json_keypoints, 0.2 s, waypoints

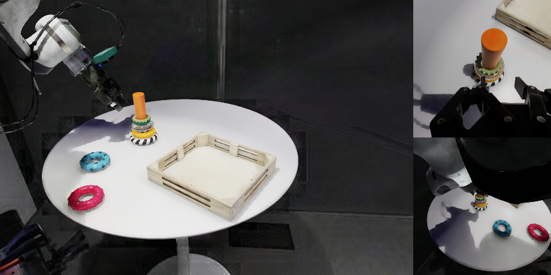R 605 389 151, 41 -41 -81, -72 -70 -1, 56. Camera 179 -485 531, 61 62 -49, 71 -70 0
{"arm": {"points": [555.5, 438.0, 248.6, 632.0, 415.1, 151.3, 577.7, 362.4, 150.5]}}

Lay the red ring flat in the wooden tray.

{"arm": {"points": [482.6, 352.2, 251.6, 539.6, 344.2, 140.7, 494.1, 291.3, 143.1]}}
